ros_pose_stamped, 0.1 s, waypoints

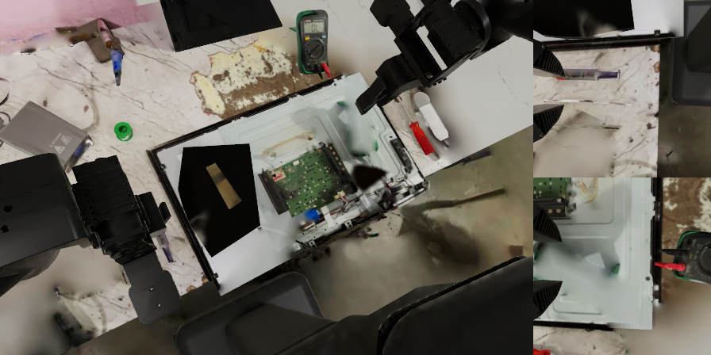R 387 -330 119, 1 0 -100, 6 -100 0, 40. L 308 180 109, 2 1 -100, -3 100 1, 29. Camera 206 134 713, 18 -30 -94, -40 -89 21
right_pose: {position: {x: 0.3870, y: -0.3302, z: 0.1192}, orientation: {x: -1.000, y: -0.030, z: -0.005, w: 0.002}}
right_gripper: {position: 0.0402}
left_pose: {position: {x: 0.3081, y: 0.1800, z: 0.1086}, orientation: {x: -0.016, y: 1.000, z: 0.003, w: 0.010}}
left_gripper: {position: 0.0295}

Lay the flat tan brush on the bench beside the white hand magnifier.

right_pose: {position: {x: 0.3729, y: -0.2052, z: 0.1079}, orientation: {x: -0.999, y: -0.052, z: 0.000, w: 0.002}}
right_gripper: {position: 0.0410}
left_pose: {position: {x: 0.3071, y: 0.2684, z: 0.1294}, orientation: {x: -0.019, y: 1.000, z: 0.002, w: 0.019}}
left_gripper: {position: 0.0304}
